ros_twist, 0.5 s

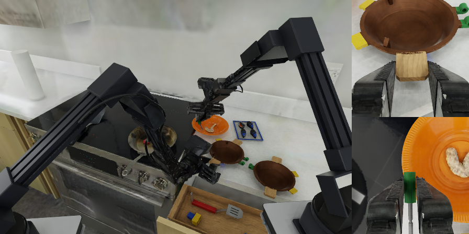R 560 -142 90, 53 17 -83, 8 -99 -15, 12. L 359 -167 29, 58 -72 -38, -78 -63 0, 35. Camera -186 16 596, 84 -6 -54, -8 -100 0

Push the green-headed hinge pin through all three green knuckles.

right_twist: {linear: {x: -0.074, y: -0.111, z: 0.003}, angular: {x: 0.07, y: 0.01, z: -0.29}}
right_gripper: {position: 0.000}
left_twist: {linear: {x: 0.002, y: 0.003, z: -0.002}, angular: {x: 0.00, y: 0.01, z: 0.02}}
left_gripper: {position: 0.000}
